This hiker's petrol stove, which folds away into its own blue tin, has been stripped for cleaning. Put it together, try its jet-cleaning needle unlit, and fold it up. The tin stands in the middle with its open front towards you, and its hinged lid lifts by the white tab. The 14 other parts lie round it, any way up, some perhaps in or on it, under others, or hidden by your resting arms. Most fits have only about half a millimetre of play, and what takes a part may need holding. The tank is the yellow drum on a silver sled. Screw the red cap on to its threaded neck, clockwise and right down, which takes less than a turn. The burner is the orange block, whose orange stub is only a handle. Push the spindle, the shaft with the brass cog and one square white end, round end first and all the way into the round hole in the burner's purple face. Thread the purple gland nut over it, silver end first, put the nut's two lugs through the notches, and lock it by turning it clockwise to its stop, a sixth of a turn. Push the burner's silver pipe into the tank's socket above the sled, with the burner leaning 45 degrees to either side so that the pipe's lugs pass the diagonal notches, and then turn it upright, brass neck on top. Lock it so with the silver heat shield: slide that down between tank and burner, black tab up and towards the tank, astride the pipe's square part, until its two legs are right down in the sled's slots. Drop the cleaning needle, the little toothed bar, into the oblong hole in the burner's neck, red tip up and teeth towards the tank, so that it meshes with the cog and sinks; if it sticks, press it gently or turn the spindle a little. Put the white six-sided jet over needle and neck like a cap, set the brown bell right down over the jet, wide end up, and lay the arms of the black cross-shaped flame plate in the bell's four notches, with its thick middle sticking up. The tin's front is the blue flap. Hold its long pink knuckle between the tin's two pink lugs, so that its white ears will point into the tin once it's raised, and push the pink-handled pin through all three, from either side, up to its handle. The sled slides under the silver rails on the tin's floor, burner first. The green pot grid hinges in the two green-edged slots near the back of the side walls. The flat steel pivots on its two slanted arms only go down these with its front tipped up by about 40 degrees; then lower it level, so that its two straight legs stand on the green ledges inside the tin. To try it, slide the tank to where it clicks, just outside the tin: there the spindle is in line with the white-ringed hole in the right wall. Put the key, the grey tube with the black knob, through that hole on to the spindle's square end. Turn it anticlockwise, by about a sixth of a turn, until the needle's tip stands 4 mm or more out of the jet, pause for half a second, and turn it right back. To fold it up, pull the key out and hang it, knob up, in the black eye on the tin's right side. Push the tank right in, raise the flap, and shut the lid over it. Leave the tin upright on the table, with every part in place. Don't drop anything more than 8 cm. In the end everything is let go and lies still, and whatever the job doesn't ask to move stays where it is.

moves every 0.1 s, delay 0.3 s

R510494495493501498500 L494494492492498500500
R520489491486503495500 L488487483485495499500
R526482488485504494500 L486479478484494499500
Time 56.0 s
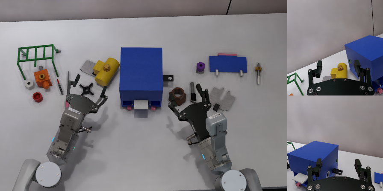C564 R528721362462488591592499539070e578737226 L466725370535489593592523468070e414738233

R525483487485503495500 L487481477484495499500
R526486488485503495500 L486484478484495499500
R526488489485503494500 L485487478484494499500
R526491489485503494500 L486489479484494499500
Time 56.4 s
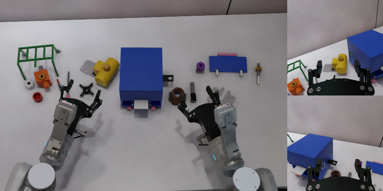C564 R536718358465512593594502535070e583735226 L461721362528513595595514471070e413738231

R526492490485503494500 L487490480484495499500
R524494491487503495500 L488491482486495499500
R520493494490503496500 L490492485489495499500
R516496495491503497500 L492494488491496499500
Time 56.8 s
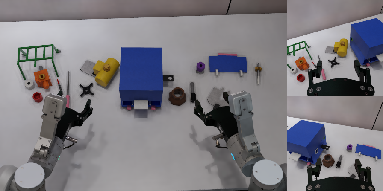C564 R547718353471538588595502531070e586733230 L455720353520538590597507476070e414738233

R509495498496501498500e528483509 L491498492493498502500e459476513
R510498498496501496500 L491498493494498502500e471481511
R509501496495501497500 L492497494495498502500
R510500497495501497500 L496498494495498501500
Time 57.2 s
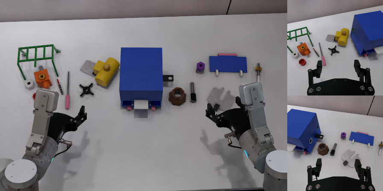C564 R553716351475549584596502527070e591730236 L453719348517550585598501480070e411735239

R510500498495501497500e524480505 L496498495496499500500
R509500498496501497500 L496498495496499500500e488489506
R509499498496501497500 L494499495495498500500e487488507
R507500498496501499500e516484504 L495498496496498501500
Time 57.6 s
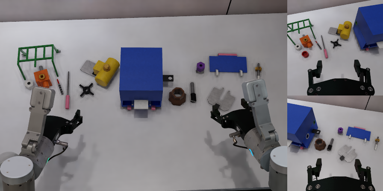C564 R555717349478556580597501526070e600723238 L451719345515556581598500482070e405730242

R506499500e511488502 L497498499
R503500500 Le494495501
Le494496499
hold
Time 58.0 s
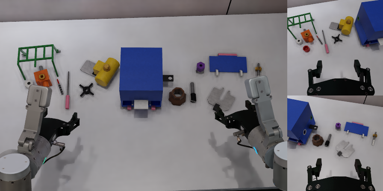C564 R558717349480560578597500525070e606718240 L449718344513560579599500484070e401727244

hold
hold
hold
hold
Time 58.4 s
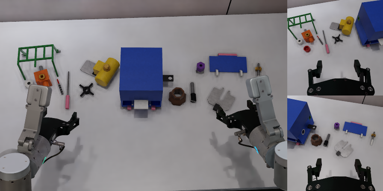C564 R558717349480560578597500525070e606717240 L449718344513560579599500484070e399725243

L496506504
L492511508501500500500
L482522514502500500473e474487484
L476529519502500499473e464478481
L467537523502500502481
L467539524502500501495
L465544526502500501500
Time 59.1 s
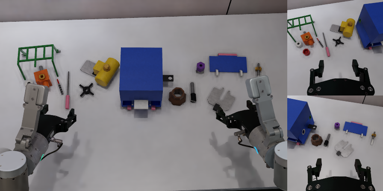C564 R558717349480560578597500525070e606717240 L444724350515557581599498483047e394723240

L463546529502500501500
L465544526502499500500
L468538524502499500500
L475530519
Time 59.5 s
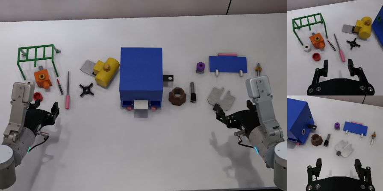C564 R558717349480560578597500525070e606717240 L432740361516553583598500481043e387717236

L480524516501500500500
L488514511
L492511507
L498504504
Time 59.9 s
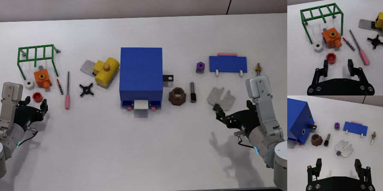C564 R558717349480560578597500525070e606717240 L422751369516550585598499481043e387717237

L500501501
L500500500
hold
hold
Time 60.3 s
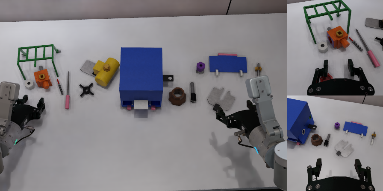C564 R558717349480560578597500525070e606717240 L419754371516550585598499482043e387717238

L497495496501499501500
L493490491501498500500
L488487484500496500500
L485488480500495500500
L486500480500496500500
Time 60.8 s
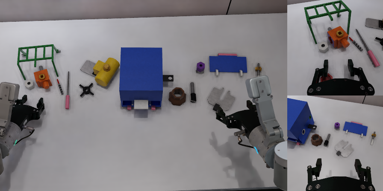C564 R558717349480560578597500525070e606717240 L419752369515549586599500483043e386716236

L487514482500497500500
L491517486
L494512490499498500500
L497504496
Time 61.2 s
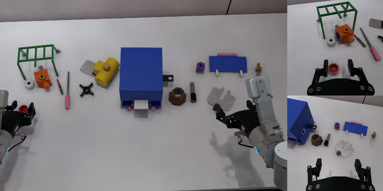C564 R558717349480560578597500525070e606717240 L413751362510549587599500489043e383715230

hold
hold
hold
L500503505
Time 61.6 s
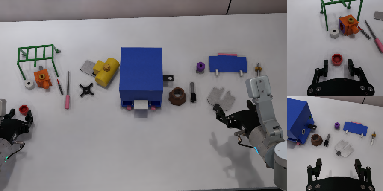C564 R558717349480560578597500525070e606717240 L412755360508550586600500490043e382715227

L500507509500501500500
L501508510
L500505508500501500500
L501504507
L500504507
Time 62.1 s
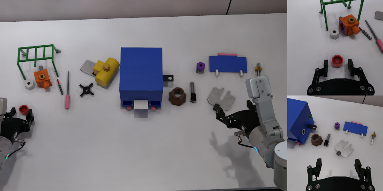C564 R558717349480560578597500525070e606717240 L411757362509550586599500490043e383716229

L501505506
L502505506
L502505506
L501503504500501500460
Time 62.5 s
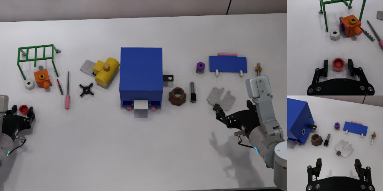C564 R558717349480560578597500525070e606717240 L411758365510550586599500489043e385717231

L500501502500501500460
L500500501500500500469
L500500500500500501475
L500500500500500501475
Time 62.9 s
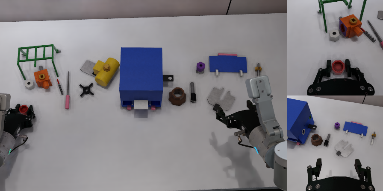C564 R558717349480560578597500525070e606717240 L412760366510550586599499488026e386717233

L501500500500500500475
hold
hold
hold
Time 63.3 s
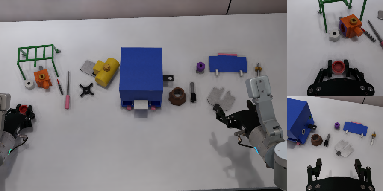C564 R558717349480560578597500525070e607717239 L412760366510550586599500489026e386717233

hold
R494502499501498501500 L501495500
R487504497502495501500 L502491499500500499490
R476509493504491503500e522480485 L503483498500501497490
R467513491506489504500e524477482 L505479497499501495490
R459520487507486504469 L515483491498502488490
R449523484508482506469 L525489486496503482490
R442526481509480508478 L531496481494504478490
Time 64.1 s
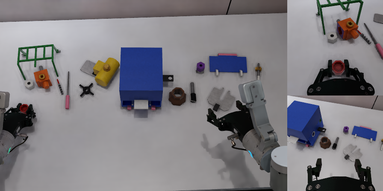C564 R546719347466551579592504538065e612713235 L415754365515550585599492487026e385717231

R438528481510479508494 L533496480494504475490
R436529481510479509500 L534496480494504475490
R435527482511479509500 L535496479494504475490
R435524484511479509500 L535496479494504475490
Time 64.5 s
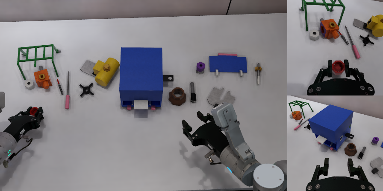C564 R525726340442536573579505561039e612712232 L427751359533549581592464484026e385717229

R435523484511479509500 L534497479493504475490
R441520487510481509500 L532497481494504477490
R445519488509482508500 L529497483495503479490
R457514492508486506500 L524498486495503482490
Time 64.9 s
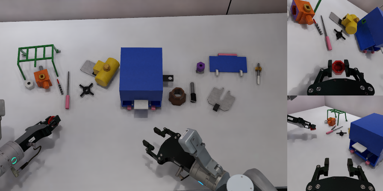C564 R499735332418516556556502582039e604720236 L441748351554540574571432484026e387721225

R466510495506489505500 L522498487496503485490
R482505499503495502500 L525497485495502482490
R493502501 L532497481494503477490
L536497479494504474490
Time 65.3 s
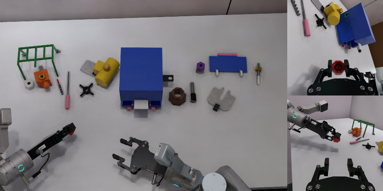C564 R481742327407502538538497593039e594727242 L452746345567528569550415486026e390725222

L535497480493504474490
L530499482494504478490
L525500485495503483490
L515501490496502489490
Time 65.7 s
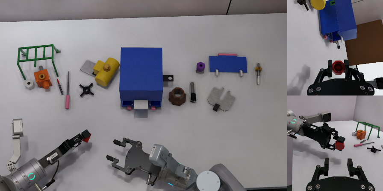C564 R480742328407501537537496593039e591728244 L466743338577507564517402491026e395730219

L510501493498501493490
L504502497499500497490e507505497
L502503499
L499502501
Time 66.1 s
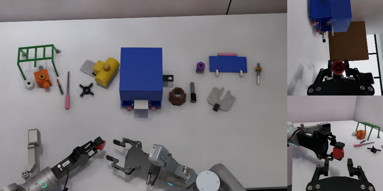C564 R479742328407502537537496593039e591728244 L473742333579496561499400495026e400734217

L498502500
hold
hold
hold
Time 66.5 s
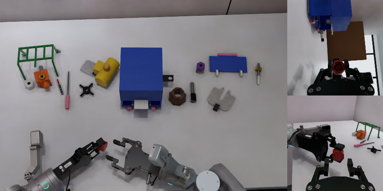C564 R479742328407502537537496593039e591728244 L473743333579496561498400496026e402734216

hold
R494499503500500501500
R489499504501501501500
R488499505
R492500503501501501500
R494500503
R494501503
R494501503
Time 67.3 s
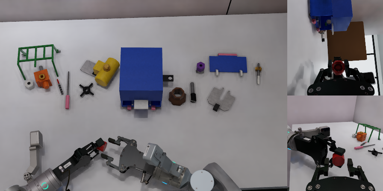C564 R475741329408500538538495592039e588729245 L473743333579496561498400496026e401734216

R494501504
R493501503
R496501503
R499501501499500500462
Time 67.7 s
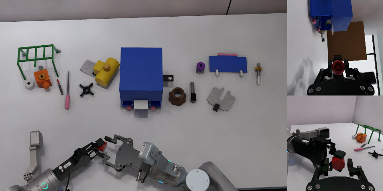C564 R473742330408500538538495592039e586730246 L473743333579496561498400496026e401734216

R500501501499500500462
R500500500500500500474
R501500501500500500476
R501500500500500500476
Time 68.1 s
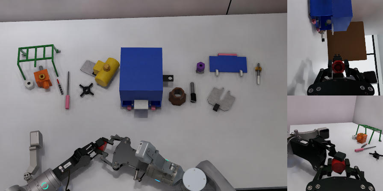C564 R472742330408500538538495592026e585730247 L473743333579496561498400496026e401734216

R501500500500500500476
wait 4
L500500501500500500514
L500500501500500500511
L500500501500500500510
hold
hold
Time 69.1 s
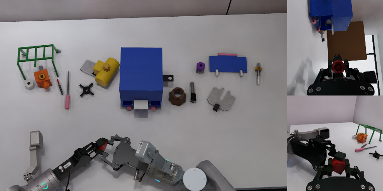C564 R472742331408500538538495592026e585730247 L473743333579496561498400496035e401734216

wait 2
L496500495
L490500491
L483498485
L481496481501500501500
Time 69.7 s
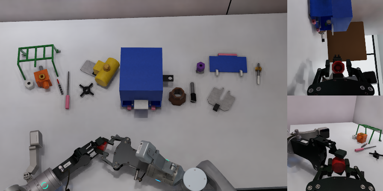C564 R472742331408500538538495592026e585730247 L473743333579496561498400496036e400734215

L487492481502500504500
L494489483502500506500
L498492502505500512524
L499498520507501516524
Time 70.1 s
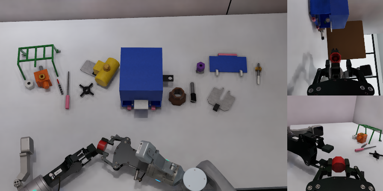C564 R472742331408500538538495592026e585730247 L467741326579497561500400495036e397731212

L499499541511501522517
L499501552512501527500
L500498557514501529500
L501498557514502529500
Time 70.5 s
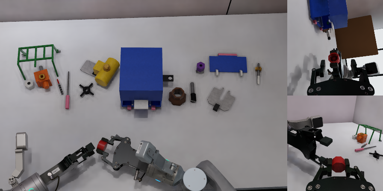C564 R472742331408500538538495592026e585730247 L466742332579510560524404486059e394729217

L501498556513502528500
L501498556513501528500
L501499551512501525500
L502499545511502521500
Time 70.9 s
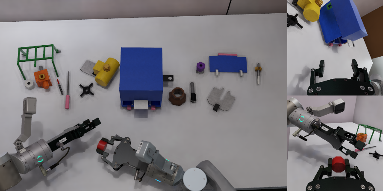C564 R472742331408500538538495592026e585730247 L466744354571532563560426470059e397726236

L501503539508501516500
L501506536505501511500
L501508529503501507500
L499508526502500504500
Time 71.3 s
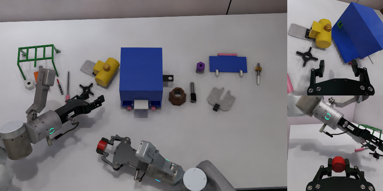C564 R472742331408500538538495592026e585730247 L466746372560543567579454460059e401721252

L499507518501500502500
L500505511501500502500
L500501505
hold
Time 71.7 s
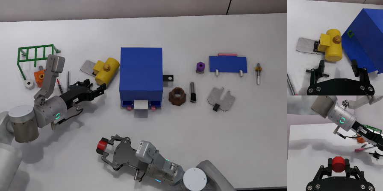C564 R472742331408500538538495592026e585730247 L466749382557546568582461458059e406717260

hold
hold
hold
L503504504
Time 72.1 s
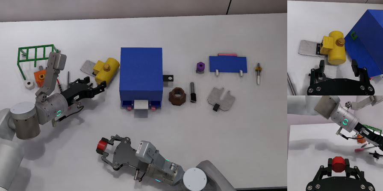C564 R472742331408500538538495592026e585730247 L466750384557546568582462457059e408717262

L506507507
L508508507500500499500
L505505505
L503505504
L504504505
L505504505
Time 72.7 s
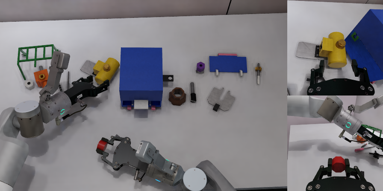C564 R472742331408500538538495592026e585730247 L468752386557545568582461457059e410716264

L504504505
L503504504
L502502502500500500460
L501500501500500500460
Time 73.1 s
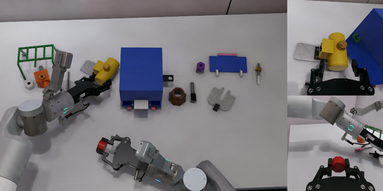C564 R472742331408500538538495592026e585730247 L469754388557545568582461457059e412716265

L500500501500500500460
L500500500500500500460
L500500500500500500460
L500500500500500500460
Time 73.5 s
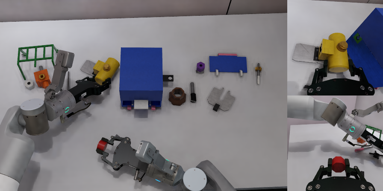C564 R472742331408500538538495592026e585730247 L470755388557545568582461457044e413716266

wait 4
R501496494501499499490
R503492488502497499490
R507489483505494497490
R510489480507492495490
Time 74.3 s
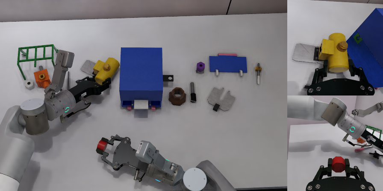C564 R472741330407500538538495592026e586729247 L470755389557545568582461457044e413716266

R512492486509490494490 L500497499
R513496492510488493490 L500495499
R513498498511489492490 L500485497500501501490
R513499500511489493490 L499475495501502502490
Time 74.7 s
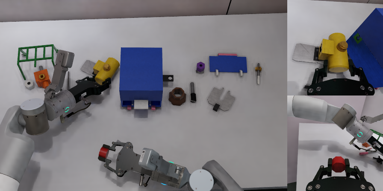C564 R475737322404502527527485595026e591727247 L470754388557545568582461457044e413716266

R515499499512486492490 L497475481504506509490
R518500500514484490490 L495483466506511516490
R522498501518482488490 L494491452507515522490
R524498500520479487490 L494492445508516525490
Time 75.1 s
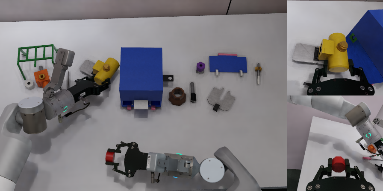C564 R479737320401509509506468595026e594721253 L469749385557549567582467454044e407714264

R525497501520478486490 L494489443508517525490
R524497502520479487490 L494490443508517525490
R522496502520480488490 L494489447507516524490
R521497501518481488490 L496489450507516522490
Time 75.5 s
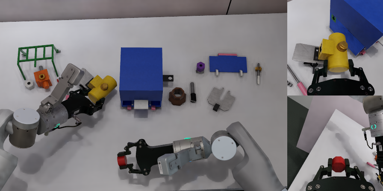C564 R488737317405527484472447580026e595714262 L466746364551561560576500435044e394709256

R517496501515483490490e502470523 L502490457505515517490
R514497502513486492490e503469521 L507493461502514513490
R516498502512487492490 L521496468498513504490
R516497501512487492490 L532499473494513498490
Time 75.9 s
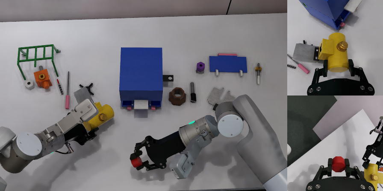C564 R496737316417547468444437554026e594706271 L464744344544572555555526421044e384702250

R517497500514485491490 L547503480488513490490
R519498499517482489490e503461517 L557505485484512484490
R524497500519479487490e504452517 L563507488482512481490
R526495501521477486490 L567509487481512480490
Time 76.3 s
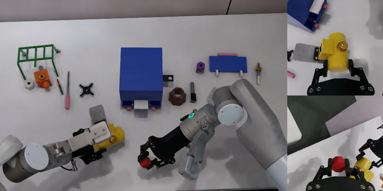C564 R503737315433564462426437525026e595694278 L480745331557575535538513408044e386701253

R525495501521478486490 L566511487480512481490
R523496500519478487490 L564511487480512482490
R521496500516481489490 L554510489484510485490
R518496500515484491490 L544509491487508487490
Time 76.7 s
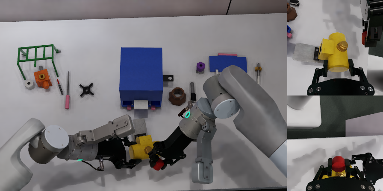C564 R512737314455582464415449489026e596682282 L502748326577563507523483404044e397706262

R515497500512487493490 L527509495491505492490
R512498499509489494490e503482499 L516509498495502495490
R512499500509491494490e503486499 L507507500498500497490
R512497500509490494490 L504506498
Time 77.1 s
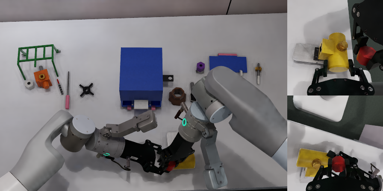C564 R519736314474593474416465459026e596673283 L520752322587548487506463407044e411711269

R512498499511491492490 L502502499
R507499499507494496490
R503499499502498499490
Re500490500
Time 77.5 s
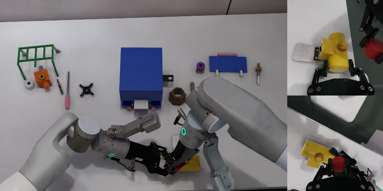C564 R523736313486598485419480445026e598670282 L521754322588546486506462408044e414712269

Re499490501
R502499503
R501499502
hold
